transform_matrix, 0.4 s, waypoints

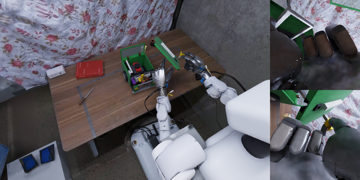R 446 -204 351, 71 70 8, -63 59 50, 9, tips -57 -152 228, -58 -171 227, -25 -142 141, -5 -144 132, 11 -151 128. L 466 -122 280, 63 -74 -24, 71 44 55, 63, tips -78 128 218, -82 207 221, -35 149 126, -22 154 116, -3 163 109. Camera 30 341 963, 46 -23 -86, -45 -89 0
right matrix: -0.298 -0.634 0.713 0.446 0.410 0.590 0.696 -0.204 -0.862 0.500 0.084 0.351; gripper: 0.009; thumb: -0.057 -0.152 0.228; index: -0.058 -0.171 0.227; middle: -0.025 -0.142 0.141; ring: -0.005 -0.144 0.132; little: 0.011 -0.151 0.128
left matrix: 0.300 0.714 0.633 0.466 0.515 0.437 -0.737 -0.122 -0.803 0.547 -0.237 0.280; gripper: 0.063; thumb: -0.078 0.128 0.218; index: -0.082 0.207 0.221; middle: -0.035 0.149 0.126; ring: -0.022 0.154 0.116; little: -0.003 0.163 0.109

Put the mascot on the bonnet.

right matrix: -0.309 -0.621 0.720 0.446 0.412 0.595 0.690 -0.197 -0.857 0.510 0.072 0.340; gripper: 0.000
left matrix: 0.301 0.715 0.631 0.466 0.516 0.435 -0.738 -0.122 -0.802 0.548 -0.238 0.280; gripper: 0.021; index: -0.081 0.207 0.221
